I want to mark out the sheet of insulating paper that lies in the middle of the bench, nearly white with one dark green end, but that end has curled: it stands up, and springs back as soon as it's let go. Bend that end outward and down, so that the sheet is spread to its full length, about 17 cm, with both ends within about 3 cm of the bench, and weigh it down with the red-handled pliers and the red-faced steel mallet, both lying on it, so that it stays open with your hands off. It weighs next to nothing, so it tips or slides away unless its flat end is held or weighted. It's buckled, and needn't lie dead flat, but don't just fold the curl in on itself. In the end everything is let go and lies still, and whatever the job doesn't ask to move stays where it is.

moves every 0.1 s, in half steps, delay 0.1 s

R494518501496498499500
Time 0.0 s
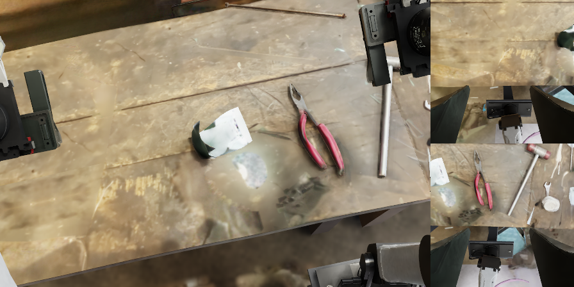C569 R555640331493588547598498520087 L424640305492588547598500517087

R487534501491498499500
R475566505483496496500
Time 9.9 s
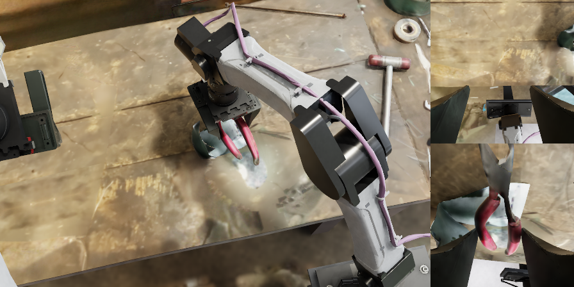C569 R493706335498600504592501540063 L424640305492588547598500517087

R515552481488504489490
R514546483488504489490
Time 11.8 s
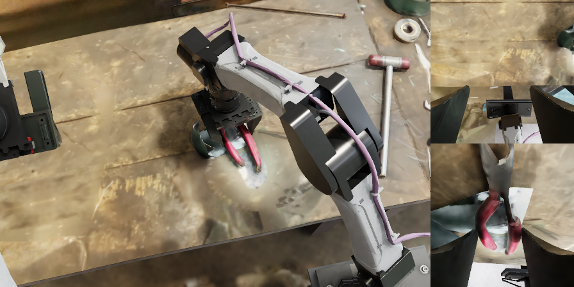C569 R494712333502600498593499538063 L424640305492588547598500517087

R501502498500500500513
hold
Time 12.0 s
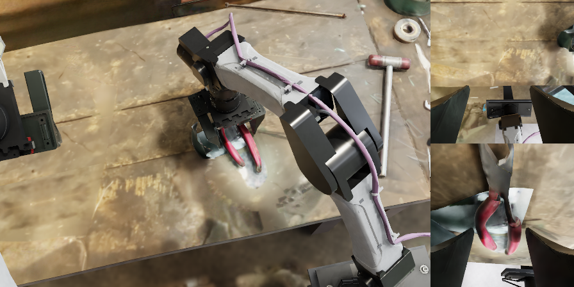C569 R494713333502600498593499538076 L424640305492588547598500517087

hold
hold
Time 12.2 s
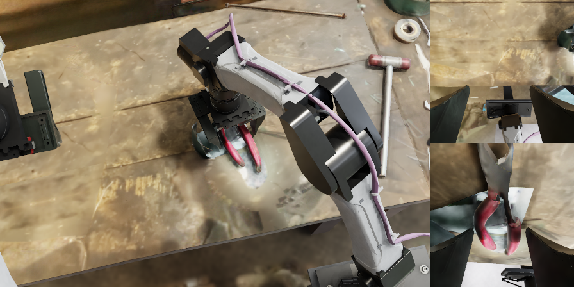C569 R495713333502600498593499538076 L424640305492588547598500517087

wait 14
R499476502
R499454502
R495416507503504502500
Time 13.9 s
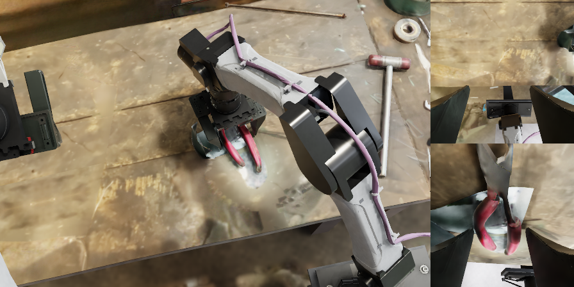C569 R495713332503600497593498538076 L424640305492588547598500517087

R486384517508508506500
R503382527516516509500
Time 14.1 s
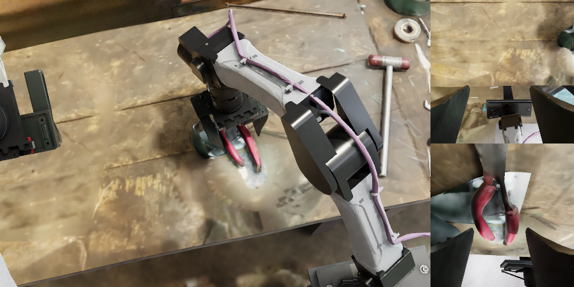C569 R496708331506600494593497537076 L424640305492588547598500517087

R527394531518520510500
R583426538517526507500
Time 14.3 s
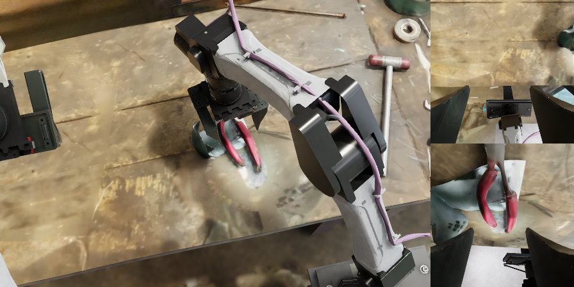C569 R496701332504600496594498534076 L424640305492588547598500517087

R624452549517530504500
R658476546512530501500
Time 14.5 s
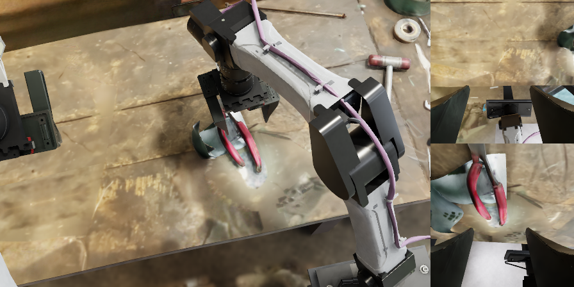C569 R503695335501600499596499527076 L424640305492588547598500517087

R665488543511528498500
R665492539511524498500
